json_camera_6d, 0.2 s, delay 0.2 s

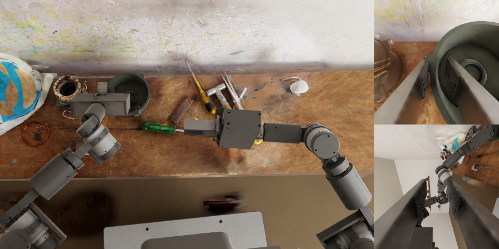R 6 7 952, -100 -6 2, 0 35 94, 29. L -251 -100 1256, -2 -35 94, 100 -1 2, 22. Camera 1195, 0 -33 -94
{"right": {"position": [0.006, 0.007, 0.952], "rotation": [0.063, -0.936, 0.345, -0.005, 0.345, 0.938], "gripper": 0.029}, "left": {"position": [-0.251, -0.100, 1.256], "rotation": [-0.001, -0.937, -0.350, 1.000, -0.007, 0.016], "gripper": 0.022}}

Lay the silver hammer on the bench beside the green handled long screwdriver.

{"right": {"position": [0.006, 0.007, 0.952], "rotation": [0.064, -0.937, 0.343, -0.004, 0.344, 0.939], "gripper": 0.028}, "left": {"position": [-0.250, -0.100, 1.252], "rotation": [0.000, -0.937, -0.349, 1.000, -0.006, 0.016], "gripper": 0.034}}
